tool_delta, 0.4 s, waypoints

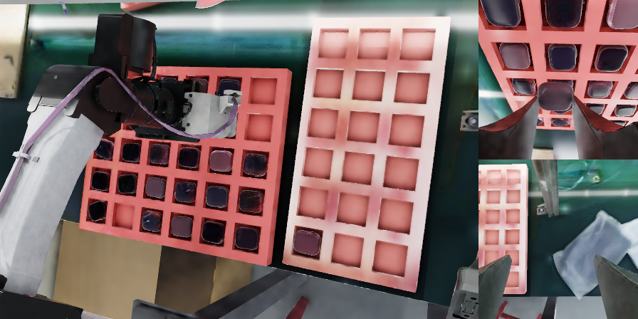R 76 417 -60, 12 57 81, 99 2 -15, 87. L -392 631 118, 0 100 4, -12 4 -99, 35. Camera 723, -40 92 6, 92 40 0

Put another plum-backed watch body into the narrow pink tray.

R500500500 L653577504503503498489
